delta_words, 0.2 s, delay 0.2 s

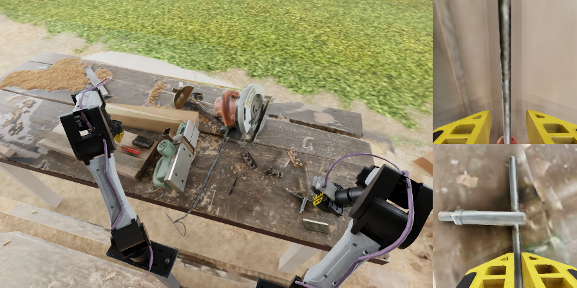R 359 763 352, -49 83 25, 44 -1 90, 5. L -420 733 602, 3 100 -1, 34 0 94, 28. Camera 777, 0 78 63, 100 0 0

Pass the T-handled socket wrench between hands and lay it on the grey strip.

R left 4 up 32 tipleft 1 close 5 L right 1 up 31 near 2 tipnear 1 open 1
